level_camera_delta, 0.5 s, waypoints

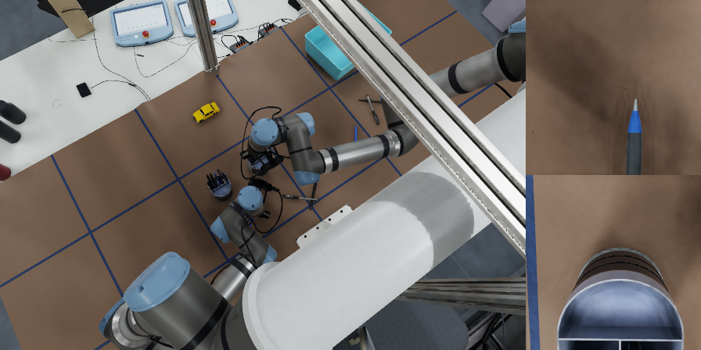R -31 1208 481, -12 97 19, -83 0 -55, 15. L -32 1330 265, 3 100 3, 93 -2 -36, 6. Camera 1361, 0 95 30, 100 0 0

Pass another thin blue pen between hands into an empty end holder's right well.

R618363464475504554520 L572321600548547462494
